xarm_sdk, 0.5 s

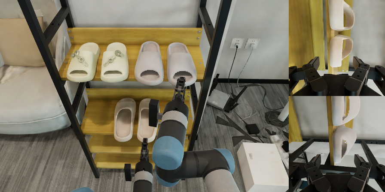R 693 -110 870, 97 -21 -14, 14 0 99, 74. L 683 15 505, 99 -2 -14, 14 1 99, 74. Camera 151 -9 1401, 69 3 -72, 4 -100 -1
right.set_servo_cartesian([693.0, -110.3, 869.9, 97.9, 1.8, 77.9])
right.set_gripper_position(737)
left.set_servo_cartesian([683.3, 15.1, 504.7, 98.1, 1.0, 89.1])
left.set_gripper_position(737)

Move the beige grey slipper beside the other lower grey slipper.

right.set_servo_cartesian([671.3, -104.4, 876.7, 98.0, 1.8, 78.3])
right.set_gripper_position(848)
left.set_servo_cartesian([661.3, 15.4, 509.8, 98.0, 1.0, 89.3])
left.set_gripper_position(848)
